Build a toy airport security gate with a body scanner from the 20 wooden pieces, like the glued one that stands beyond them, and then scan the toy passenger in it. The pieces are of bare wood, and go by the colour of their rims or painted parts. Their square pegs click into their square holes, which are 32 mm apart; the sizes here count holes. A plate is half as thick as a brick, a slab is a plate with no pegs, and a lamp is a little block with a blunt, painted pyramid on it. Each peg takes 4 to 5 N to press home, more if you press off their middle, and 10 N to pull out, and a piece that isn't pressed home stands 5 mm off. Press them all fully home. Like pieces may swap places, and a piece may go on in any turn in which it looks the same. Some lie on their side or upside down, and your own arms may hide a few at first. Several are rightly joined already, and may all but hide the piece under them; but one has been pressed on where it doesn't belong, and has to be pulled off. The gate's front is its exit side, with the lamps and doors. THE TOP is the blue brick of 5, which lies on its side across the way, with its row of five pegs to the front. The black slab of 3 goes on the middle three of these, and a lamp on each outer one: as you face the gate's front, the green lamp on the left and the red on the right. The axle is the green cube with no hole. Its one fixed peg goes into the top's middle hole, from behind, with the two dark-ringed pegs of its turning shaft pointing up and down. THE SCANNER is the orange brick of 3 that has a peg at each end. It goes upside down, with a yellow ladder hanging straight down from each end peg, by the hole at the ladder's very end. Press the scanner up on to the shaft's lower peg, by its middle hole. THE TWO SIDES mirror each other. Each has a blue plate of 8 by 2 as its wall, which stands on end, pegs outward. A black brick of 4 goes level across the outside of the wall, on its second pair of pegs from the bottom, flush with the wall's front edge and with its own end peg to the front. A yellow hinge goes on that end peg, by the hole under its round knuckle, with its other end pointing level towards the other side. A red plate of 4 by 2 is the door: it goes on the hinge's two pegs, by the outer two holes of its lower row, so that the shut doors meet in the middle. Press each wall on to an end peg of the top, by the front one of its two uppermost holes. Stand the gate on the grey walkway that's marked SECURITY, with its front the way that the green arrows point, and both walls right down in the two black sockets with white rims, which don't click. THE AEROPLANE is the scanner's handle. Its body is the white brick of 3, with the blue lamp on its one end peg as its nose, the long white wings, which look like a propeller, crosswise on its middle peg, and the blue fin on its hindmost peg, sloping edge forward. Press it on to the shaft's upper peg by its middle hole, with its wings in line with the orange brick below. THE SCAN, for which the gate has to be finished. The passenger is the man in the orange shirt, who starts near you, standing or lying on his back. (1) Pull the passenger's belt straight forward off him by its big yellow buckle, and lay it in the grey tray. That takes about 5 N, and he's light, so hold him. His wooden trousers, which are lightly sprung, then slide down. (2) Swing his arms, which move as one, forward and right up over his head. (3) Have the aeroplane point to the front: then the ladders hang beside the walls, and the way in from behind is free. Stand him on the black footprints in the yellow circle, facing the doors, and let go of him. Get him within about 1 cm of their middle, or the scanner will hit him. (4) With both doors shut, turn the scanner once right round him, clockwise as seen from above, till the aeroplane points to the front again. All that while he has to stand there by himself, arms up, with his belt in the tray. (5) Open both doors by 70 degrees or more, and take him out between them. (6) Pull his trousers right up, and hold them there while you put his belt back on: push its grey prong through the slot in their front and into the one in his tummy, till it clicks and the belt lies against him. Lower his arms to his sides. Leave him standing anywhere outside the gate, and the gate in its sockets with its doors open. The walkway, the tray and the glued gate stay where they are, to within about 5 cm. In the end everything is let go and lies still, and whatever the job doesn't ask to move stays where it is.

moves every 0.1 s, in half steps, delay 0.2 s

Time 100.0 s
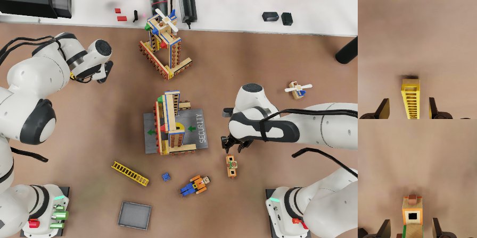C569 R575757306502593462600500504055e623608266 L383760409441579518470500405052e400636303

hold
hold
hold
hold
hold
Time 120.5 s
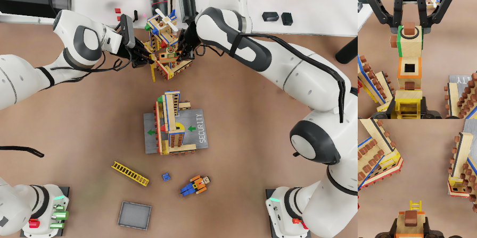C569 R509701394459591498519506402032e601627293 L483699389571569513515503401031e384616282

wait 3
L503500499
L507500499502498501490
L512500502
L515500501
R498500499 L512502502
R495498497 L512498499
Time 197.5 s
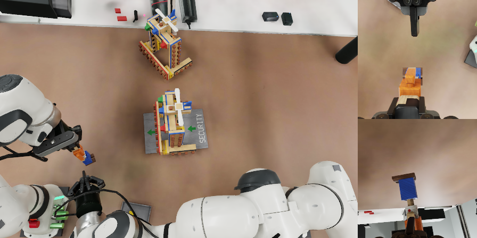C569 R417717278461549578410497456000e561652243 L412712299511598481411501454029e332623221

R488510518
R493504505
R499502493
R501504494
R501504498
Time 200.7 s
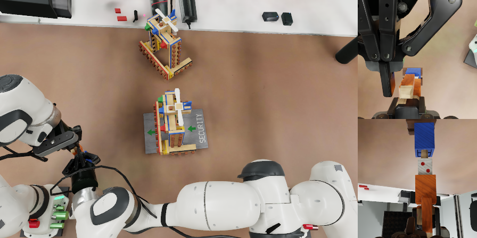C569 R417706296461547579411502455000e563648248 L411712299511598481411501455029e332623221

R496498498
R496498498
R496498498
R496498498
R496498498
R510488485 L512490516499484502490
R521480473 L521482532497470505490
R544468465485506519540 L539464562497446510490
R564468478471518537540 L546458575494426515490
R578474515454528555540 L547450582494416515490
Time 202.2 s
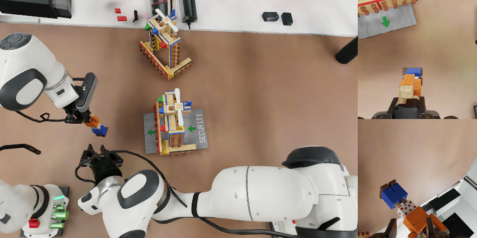C569 R438695297450558565427431505051e584623253 L428694327514598488501488401029e355612234

R552486539433542557500 L510446540492410511490
R549486536431544556500 L503446531491410509490
R545484535429544551500 L511448542491410509490
R542484536429544548500 L524450556492408507490
R537486536428544545500 L535450566490410506490
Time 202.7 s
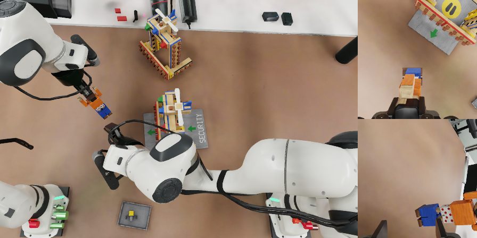C569 R450689308440564548485432572063e599614258 L433679340515599494578484439029e364610241

R534486534428544541500 L531452565490412506490
R529488531431542535500 L522454555493424505490
R524488527435536531500 L522460548493436505490
R516496513462520516500 L510484524495466504490
R514496512463518514500 L500492516496480503490
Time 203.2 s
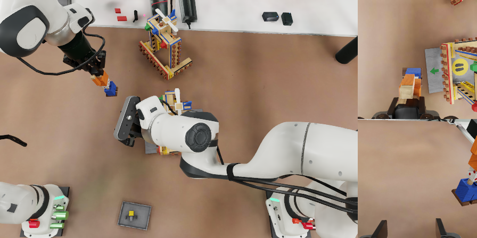C569 R458684318431564532536492593063e607611261 L442667356516599499598484511029e370609250

R513492518452526517500 L500492513497476501490
R517490527448528520500 L501490510499486502490
R514492521449526518500
R508490518446526516500 L496504500
R508488523443526517500 L493502501
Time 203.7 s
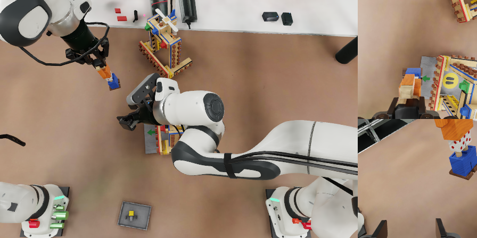C569 R461681324426564523554536576063e610610262 L443665359516599499596485524029e372609254

R507484533431532518500 L493502501
R507484538421538521500 L496502500
R505482546413538519500
R502480547412538516500
R498480546409538512500
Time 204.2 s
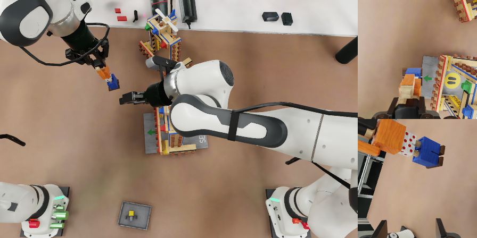C569 R464677333421561509561576523063e610611265 L442665359515599499596486524029e372609255

R495480547410538511500
R493480551410534506500
R490478556409532505500
R486476560406530501500
R482478563407530500500
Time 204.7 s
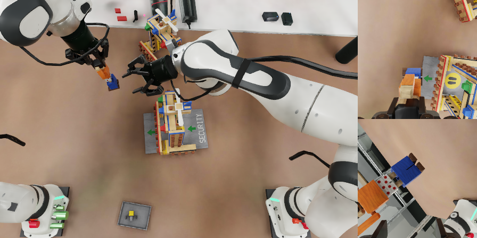C569 R464672349415551489543557430063e606616276 L442665359515599499596486524029e372609255

R477480556418524496500
R473482549428520498500
R466498520458510498500
R462510500485502499500
R473508487e492512511
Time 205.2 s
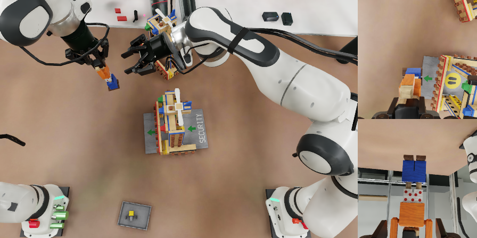C569 R459668363411540477524498403063e599624288 L442665359515599499596486524029e372609255

R491500495e502504508
R506498501
R504500497
R496502491
R497502494
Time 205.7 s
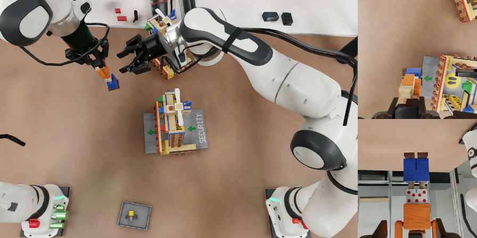C569 R456669362412541477524496403063e598627291 L442665359515599499596486524029e372609255

hold
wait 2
R481506492
R462512486499500502500
R447518485
R447518489
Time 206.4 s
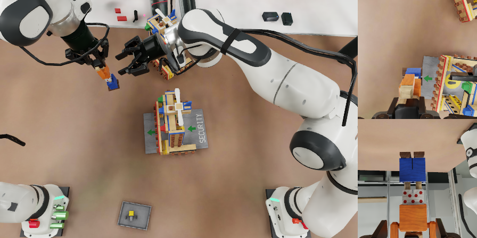C569 R452670360412540476525496403063e596628291 L442665359515599499596486524029e372609255

R456514492
R464512494
R481506497
R494500499
R502498501500502500460
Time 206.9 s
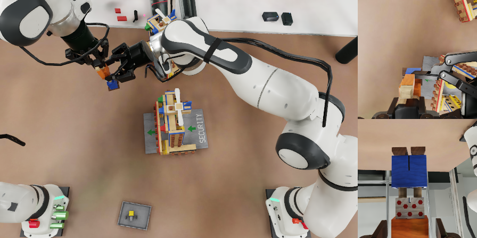C569 R442675358411540476524496403063e590633292 L442665359515599499596486524029e372609255

R501498498500502500460
R501500498500500500460
R499498497502500501460
R501500498500500500460
R500500500500500500460
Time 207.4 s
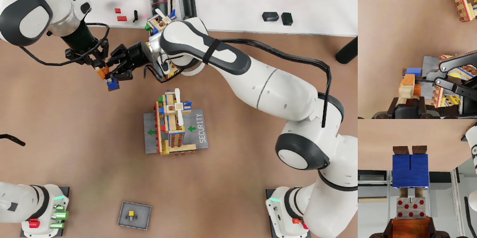C569 R442674358411540477523496403043e590633292 L442665359515599499596486524029e372609255

R501500498500500500460
hold
hold
hold
hold
hold
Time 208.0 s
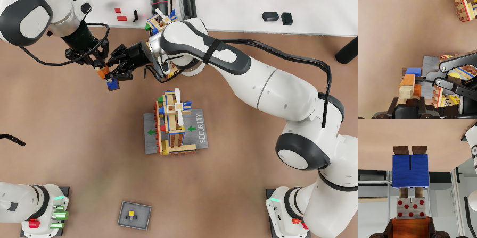C569 R442674358411540477523496403043e590633292 L442665359515599499596486524029e372609255

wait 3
L500500500500498500514
L500500500500498500514
L500500500500500500514
R498498504 L502502496498502499507
R499496506 L503502495
R498498504
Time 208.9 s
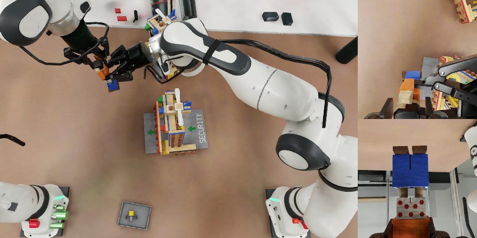C569 R442675357411540477524496403043e590633292 L442665360515599499596486524043e372609255

hold
hold
hold
hold
hold
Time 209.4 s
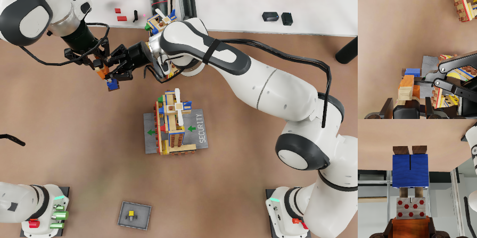C569 R442674358411540477523496403043e590633292 L442665359515599499596485525043e372609255

L496482500
L493464501
L491442500
L490434501
L492448502
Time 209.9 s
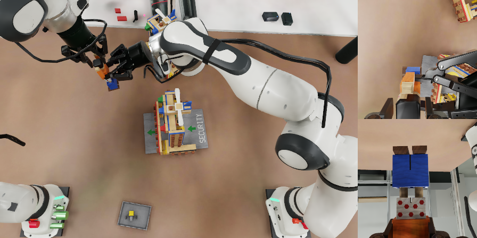C569 R442674358411540477523496403043e590633292 L441658359516599499596485525043e372609255

L494464503
R517492514 L498488504
R537486529 L498496504
R573474551501500503490
R596468563
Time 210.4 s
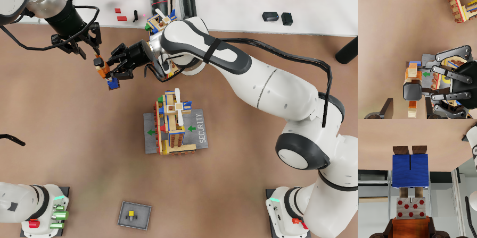C569 R445673361411540478523496403043e592632293 L440650359516599499596485524043e372609257

R611470569500502504490
R616474567
R622490557500502504490 L519514499504514500460
R625498550500502504490 L540526497507530499460
R630514536500504504490 L577554492515556497461
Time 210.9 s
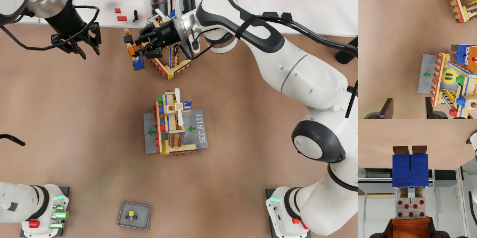C569 R473667379410538480521497402043e604626295 L441651359516599499597485520039e372609258

R629524526502504505490 L598568491521574495471
R627544509502504505490 L610580489525582495481
R623558496501504507490 L612578490526586498490
R607578474501504507490 L612578490528586499500
R597586459501504507490 L614578491527586501500
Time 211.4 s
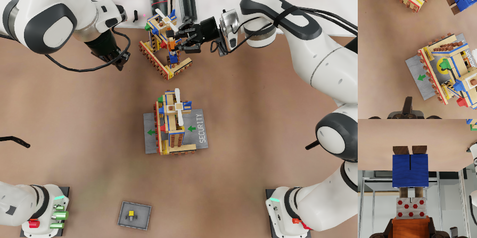C569 R507676386408535483517498401043e616620292 L466668355519598505586486451000e375610260

R576598443502504505490 L612578490527586501500
R566602438502506505490 L614576491529584502500
R549606431502504505490 L599568494526572503500
R541606429502504505490 L583562493523560503500
R528606427500504504490 L543548500512534502500
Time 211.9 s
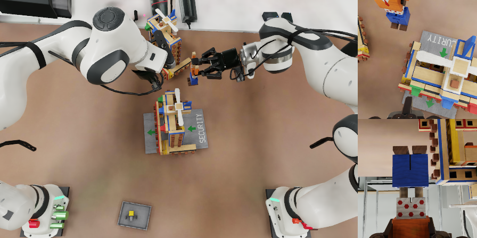C569 R526700375406531486514499401043e622616288 L493686352524596512532504405000e382612269

R523610424500504504490 L515542501504510500500
R510610423502504505490 L495518504
R501610423502504505490
R490608422 L500496500
R486606424503504504490
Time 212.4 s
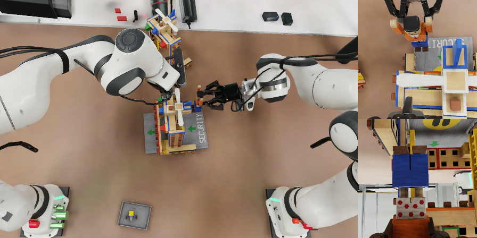C569 R532732352405528489511499401043e620619292 L502697351526596514511512401000e387615275

R465580443
R449558459
R445522484
R454508496
R480500503
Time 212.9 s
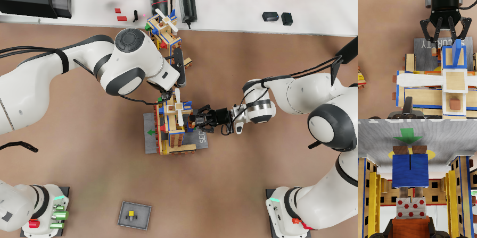C569 R522751338404526490511500401043e614626300 L501697351526596514511512401000e387614274

R496502503
R504502500
hold
hold
hold
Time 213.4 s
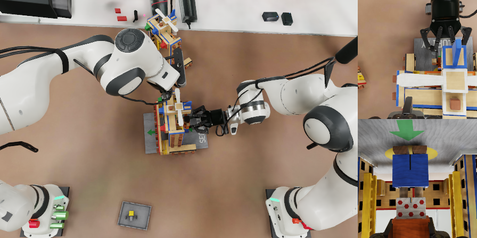C569 R519752338404527490510500400043e612627300 L501697351526596514511512401000e387614274

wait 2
R485500499
R470500497
R454502496499500497490
R452504497
R463504501
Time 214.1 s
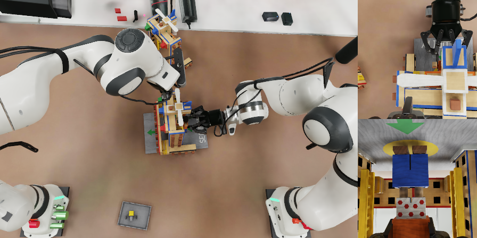C569 R514751337404526491510500400043e610627300 L501697351526596514511512401000e387614274

R475508500
R490514501
R495514502
R499510502
R499504502
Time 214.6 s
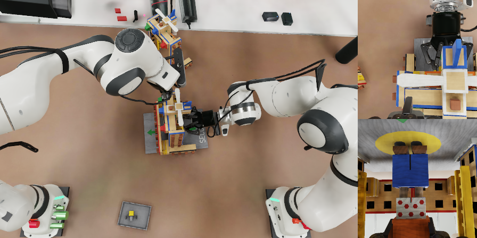C569 R509753337404527491510500400043e607629300 L501697351526596514511512401000e387614274

hold
hold
R499502502501500498520
R499502502501500498520
R497500501501500498520
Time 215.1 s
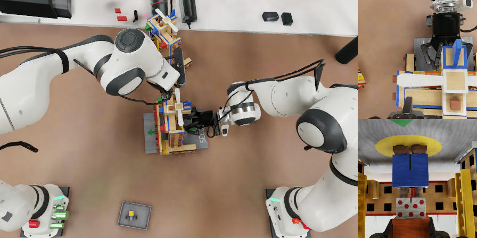C569 R509753337404527491510500400043e607629301 L501697351526596514511512401000e387614274

R498502499500500500513
hold
hold
hold
hold
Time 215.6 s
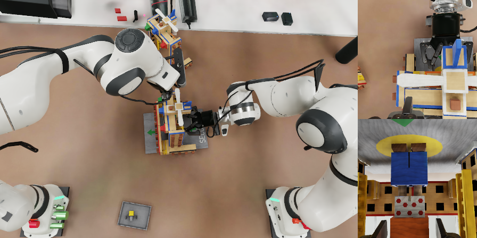C569 R509753337404528491510500400063e608629300 L501697351526596514511512401000e387614274

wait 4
R520494502
R541488504
R572476505 L501516498
R584472504 L501532498
R585472503 L504546500
R580474503 L505544503
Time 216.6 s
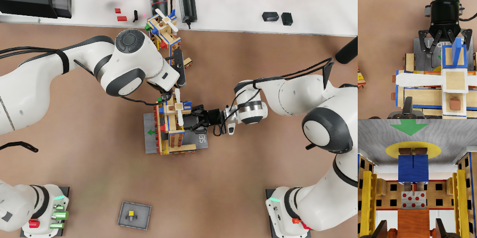C569 R519751339404527491509501400063e611626299 L501698351525596514510512401000e387615275

R562480499 L516524504
R544484499 L524506506
R518494496 L534496509
R504498497 L535500510
L547500505
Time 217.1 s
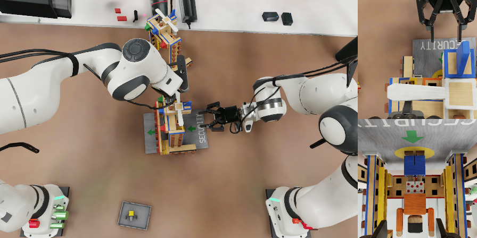C569 R535746340404527491509501400063e619622296 L506705352526596514510512401000e390617279

L553498499
L556496485
L554498475
L547500459
L539498453
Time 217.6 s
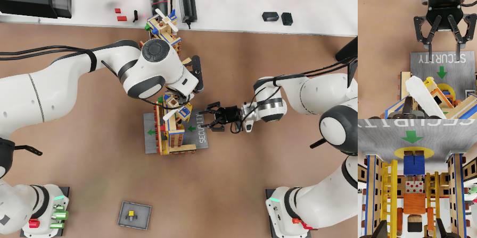C569 R535746340404527491509500400063e619621296 L519706349526596514510512401000e397621283

L525498445
L515496442
L497498439
L483496439
L467498443
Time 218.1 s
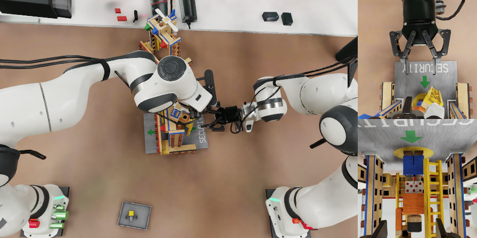C569 R535746340404527491510500400063e619621296 L526706335525596514510512401000e398621279

L458500448
L447500460
L442500469
L436500484
L434500492
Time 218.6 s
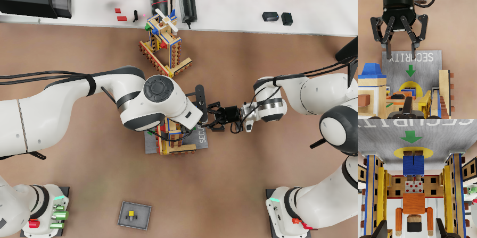C569 R535746340404527491510500400063e619621296 L515705323525596515511512401000e390614269

L437500511
L439500524
L450500539
L458502543
L474500548
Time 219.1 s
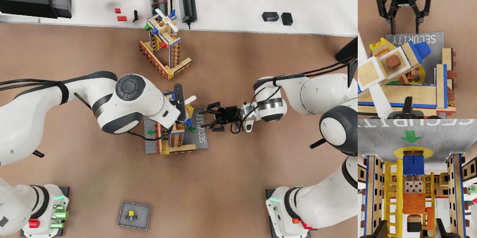C569 R535746340404527491510500400063e619621296 L499705327525596515511512401000e382611262

L482500550
L495500547
L501500544
L510500537
L511498533
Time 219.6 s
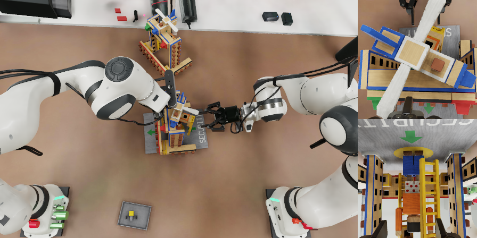C569 R535746340404527491510500400063e619621296 L495705338526595515511512401000e382611264

L516500529
L514500528
L515500522
L517498518
L517498514
